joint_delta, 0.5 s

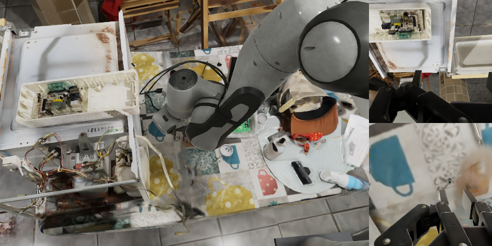R joints 11 53 18 -115 -48 160 -98, 442 -41 43, -1 0 -100, -26 -97 0, 28. L joints 3 -62 8 -161 2 127 6, 352 402 582, 49 -2 -87, 0 100 -2, 89. Camera 65 10 904, 45 -8 -89, -9 -100 4

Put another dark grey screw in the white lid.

R503535491535499503490499 L500500500500500500500501
